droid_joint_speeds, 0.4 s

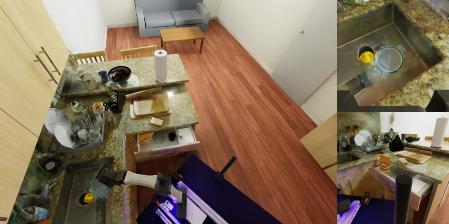R joints -5 114 106 -39 6 8, 506 -57 275, 66 -16 -73, -25 -97 -2, 41. Camera 81 210 1426, 6 -62 -78, -100 -9 0

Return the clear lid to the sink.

[0.00, 0.01, 0.02, -0.02, -0.01, 0.01, 0.46]
